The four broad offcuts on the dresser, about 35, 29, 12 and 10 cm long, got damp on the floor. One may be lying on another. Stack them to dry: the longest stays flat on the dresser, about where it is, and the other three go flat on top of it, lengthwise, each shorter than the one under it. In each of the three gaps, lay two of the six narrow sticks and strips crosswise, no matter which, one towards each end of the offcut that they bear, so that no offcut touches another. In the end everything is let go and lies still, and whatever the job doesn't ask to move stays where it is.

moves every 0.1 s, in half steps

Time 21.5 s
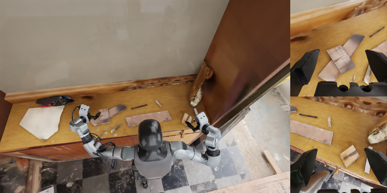C562 R569726332456557570586505551082e586724271 L412732348534556576593494463082e425723285

R495514505500500500460 L507512504498504502460
R490528510500500500460 L515526505498506502460
R475540523500498498468 L536536514493514505460
R462546535498496498488e499524524 L553534519492522509479
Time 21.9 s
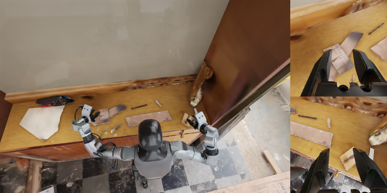C562 R567729336456555571586505550038e586728274 L416737350537559572591493459032e425725286

R457542538e500516529 L566530526490528510491e500490508
R456538534498494500500 L574534526486530509500e501484515
R463524529 L565526522488526508500
R463526529 L569528522488528508500
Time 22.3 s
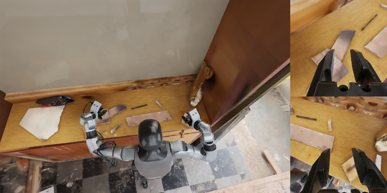C562 R561735342455554571586505551037e586730279 L427741354544565561583495445027e426724289

R461528533e505492517 L569530522487528512500
R463526529e505482505 L561528521488524510500
R458524536500496500500 L560532518485524511500
R451518549505496503500 L563530521487526514500
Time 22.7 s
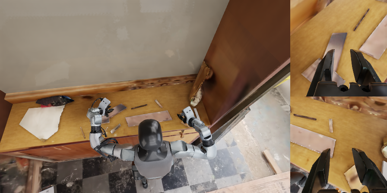C562 R554739348455555570585503553037e587729283 L439745359550571550573496432027e427724296

R454520544 L558526518489524512500
R454524546 L558528518489524514500
R451528549500498500500 L561526521489524514500e519490545
R456526546 L557520522491524514500e520488543
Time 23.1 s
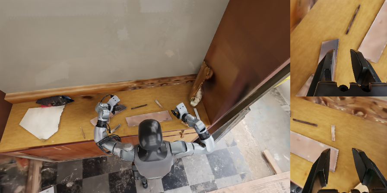C562 R545743357452554570583502555037e586729291 L450749362551578537562497422027e431724304

R458530546498498500500 L553526519491522514500
R457530552500498500500 L561528521491524513500
R456530556 L558520524495524515500
R456536556500500498500 L556518524495524515500
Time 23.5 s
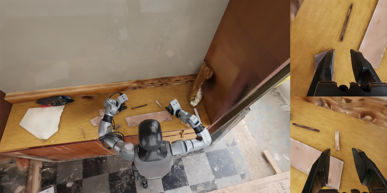C562 R536747365450553568582504558037e583731301 L461753366549583526550497413027e436723312

R456538556501500496500 L554520523497524516500
R457534559 L554520525497524516500
R473524541503500495500 L535512519500516510500e527484526
R480520537505500495500 L531510519500514510500e524482521
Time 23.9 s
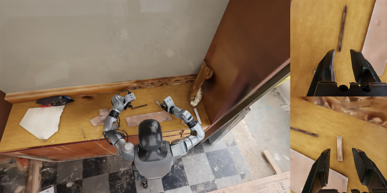C562 R529754373450554567581503558037e577735310 L469757369545588517539498408027e442723318

R479518534505500497500 L534512515500514508500
R474512538506500499500 L540514514501514506500
R481510533507500497500 L530508514501512506500
R486504530507500497500 L525502515503510505500
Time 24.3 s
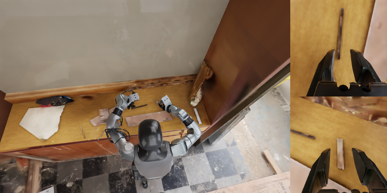C562 R525759378450555567581502558037e573737314 L475761371543589512532497405027e446722321

R487500524506500499500 L518500514505508505500
R490500518506500499500 L514502511503506505500
R493498515508500500500 L514502511504506503500
R493494513508498500500 L512500511504504503500
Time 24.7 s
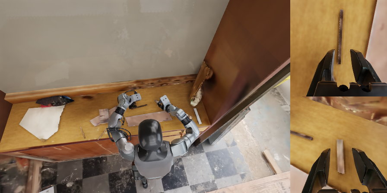C562 R524761379451555567581502558037e572738315 L477763372542590510529497404027e449723323

R493494513506498501500 L510498510505504503500e507486506
R493496513 L513500509504504503500e507486506
R493494513506500501500 L515498507502506500500
R493486513508500500500 L511498506
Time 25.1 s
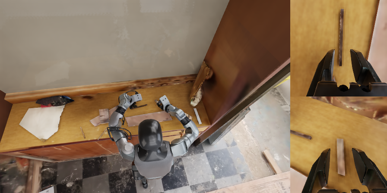C562 R523764380450555567581502558037e571739315 L477765372540591509528498404027e450722323

R494482511508500500500 L509490506
R496482509506498501500 L509488506
R496482509506498501500 L509488506
R496480509508500502500 L509486506
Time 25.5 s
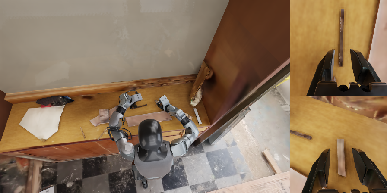C562 R523764380450555567581502558037e571739315 L478765373540591510527498404027e450722324

R496480509508500500500 L507490504
R497482505506500501500 L505494503
R495486503
R496492501
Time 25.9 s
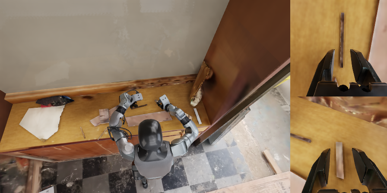C562 R523762382450553569581501558037e571739315 L478764373540591510527499404027e451721324

R496496499
R496498499
hold
hold
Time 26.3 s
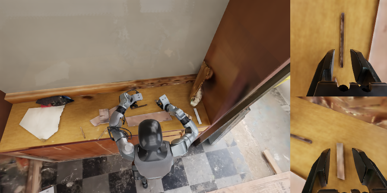C562 R522762381450553569581501558037e570739315 L478764373540591510527499404027e451721324

hold
R494516507 L506516501
R491530513 L512532502
R495530513 L510530502
R503532515 L508528502
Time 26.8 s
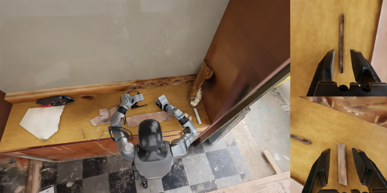C562 R520764383449552569581501559037e568741316 L480768374541591510526499403027e452723324

R499530514 L508524502
R497530514 L510526502
R502526511 L505520503
R502522509 L502518502
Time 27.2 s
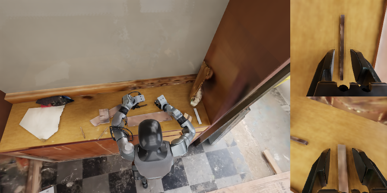C562 R519768385450552569581501559037e567742316 L482771374541591510526499403027e454725325

R503520507 L500518500
R503520507 L502518500
R503520507 L502516500
R503520507 L502516500
